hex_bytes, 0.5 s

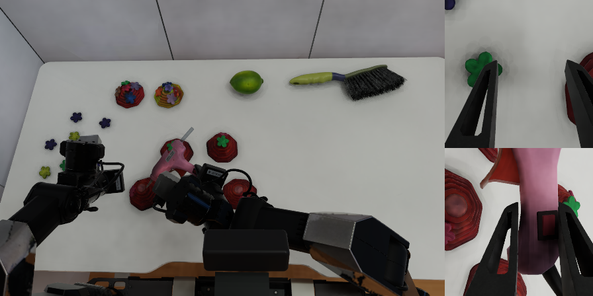R -94 707 268, -34 58 74, 47 -58 67, 24. L -309 780 291, -4 87 50, 100 0 8, 42. Camera 846, -5 91 42, 100 5 0

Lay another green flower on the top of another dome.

8837D1887800800800FFF7866F083C84D7E67658E6
